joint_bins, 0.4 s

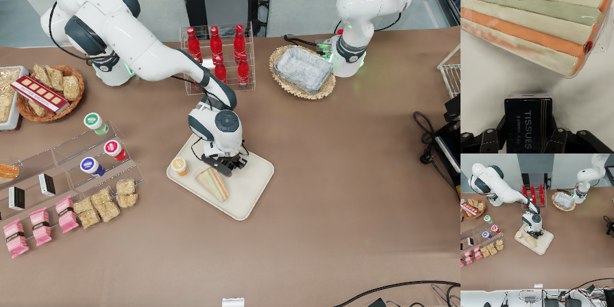R joints 40 47 9 -87 -9 133 89, 477 517 16, -1 -1 -100, -59 -81 2, 51. Camera 863 541 1051, -38 -2 -92, 4 100 -4

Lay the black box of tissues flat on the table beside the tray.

128 125 128 127 128 126 128 33
